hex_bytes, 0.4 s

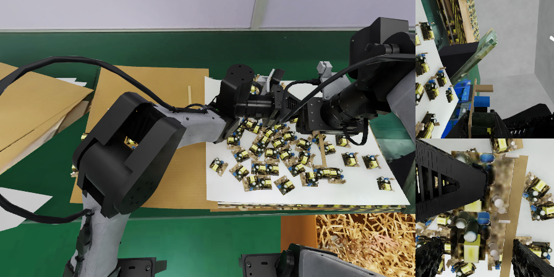R 241 389 250, 1 96 28, 100 1 -4, 58. L 236 390 302, 100 2 -6, 1 -99 -16, 16. Camera 523, 1 87 49, 100 -1 0

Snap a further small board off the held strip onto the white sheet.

8067F68008017FE7FA607800800800800800800FFF
